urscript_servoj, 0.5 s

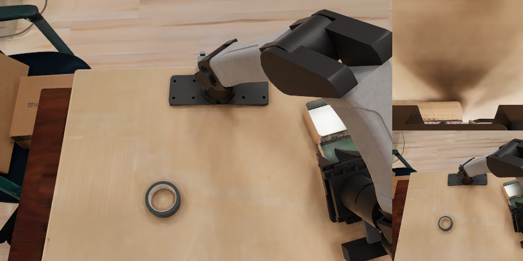R joints 41 129 88 -82 -12 20, 151 200 30, -54 -19 -82, 30 -95 2, 32. Camera 446 43 745, -43 -10 -90, -5 99 -9
servoj([0.7166, 2.2433, 1.5324, -1.4346, -0.2167, 0.3523])
rq_move(145)

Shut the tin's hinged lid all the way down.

servoj([0.7043, 2.2482, 1.5317, -1.4343, -0.2206, 0.3273])
rq_move(147)
